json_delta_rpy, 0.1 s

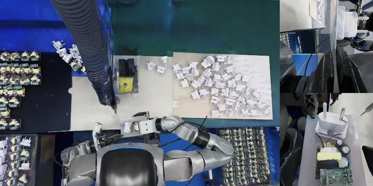R 106 -30 92, -9 79 -61, 99 11 0, 82. L 64 33 85, 30 -95 -1, 1 -1 100, 3. Camera 151 9 851, 13 -7 -99, -1 -100 7

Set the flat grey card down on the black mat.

{"right": {"position": {"x": 0.1, "y": -0.9, "z": -0.7}, "rotation": {"roll": -0.2, "pitch": 0.1, "yaw": -0.3}}, "left": {"grip": 0.00}}
